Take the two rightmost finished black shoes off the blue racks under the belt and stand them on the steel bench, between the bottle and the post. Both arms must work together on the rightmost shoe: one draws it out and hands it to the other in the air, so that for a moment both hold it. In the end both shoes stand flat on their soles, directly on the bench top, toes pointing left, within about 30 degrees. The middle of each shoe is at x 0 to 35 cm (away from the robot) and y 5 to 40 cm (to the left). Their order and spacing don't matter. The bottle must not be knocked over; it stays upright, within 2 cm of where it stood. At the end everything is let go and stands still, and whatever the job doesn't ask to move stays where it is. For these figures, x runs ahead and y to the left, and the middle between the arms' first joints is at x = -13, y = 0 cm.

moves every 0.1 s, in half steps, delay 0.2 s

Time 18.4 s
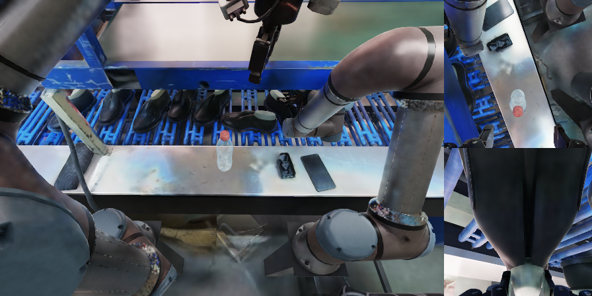C556 R570674439451556567419500441037 L519574348490599503464500407069

R520468480514508511490
R519468479515508509490
R517466478515508509490
R518464476515508509490
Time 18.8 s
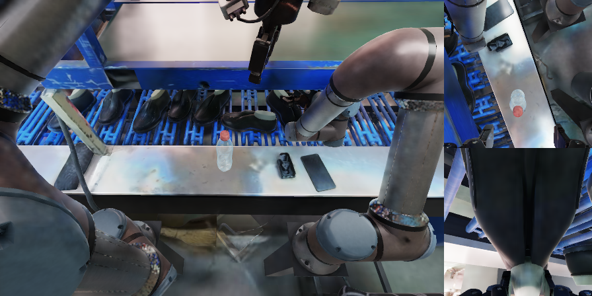C556 R572669437451548573417500444037 L519574348490599503464500407069

R518462476514508511490
R518462476513508510490
R518462476513506510490
R517460475511506509490
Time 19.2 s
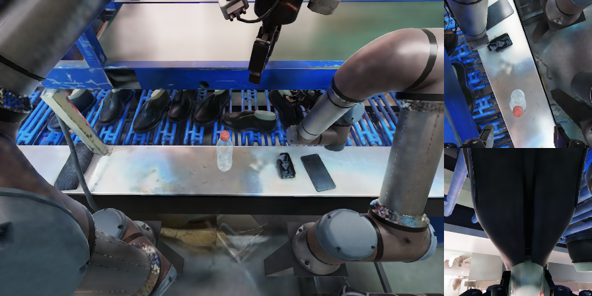C556 R574665435452542577415500447037 L519574348490599503464500407069

R514458475511506506490
R512456474511506506490
R511454476509506505490
R511454476509506505490
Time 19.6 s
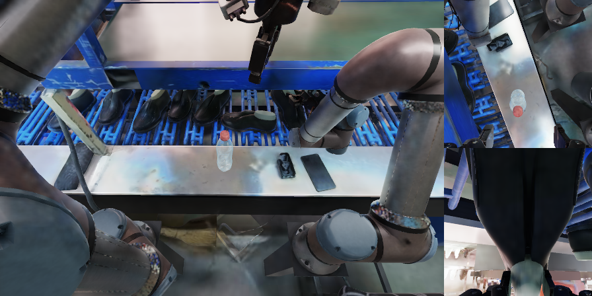C556 R576661432453536580414500449037 L519574348490599503464500407069

R511454476506506505490
R511454476506506505490
R511458476506506505490
R509460472509506505490
